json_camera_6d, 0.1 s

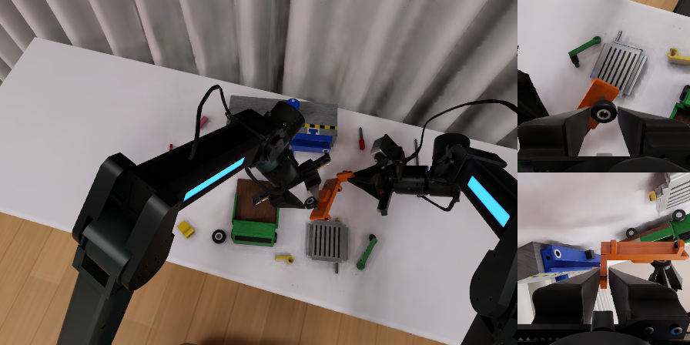R 203 14 730, -82 -2 58, -43 69 -58, 8. L 103 59 698, 57 55 61, -82 48 32, 30. Camera 763, 0 -39 -92
{"right": {"position": [0.203, 0.014, 0.730], "rotation": [0.387, 0.724, 0.571, -0.431, 0.690, -0.582], "gripper": 0.008}, "left": {"position": [0.103, 0.059, 0.698], "rotation": [0.121, 0.679, -0.724, -0.815, 0.484, 0.318], "gripper": 0.030}}

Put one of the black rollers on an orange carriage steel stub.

{"right": {"position": [0.203, 0.014, 0.729], "rotation": [0.387, 0.724, 0.571, -0.430, 0.690, -0.583], "gripper": 0.000}, "left": {"position": [0.105, 0.059, 0.696], "rotation": [0.122, 0.678, -0.725, -0.814, 0.487, 0.318], "gripper": 0.000}}
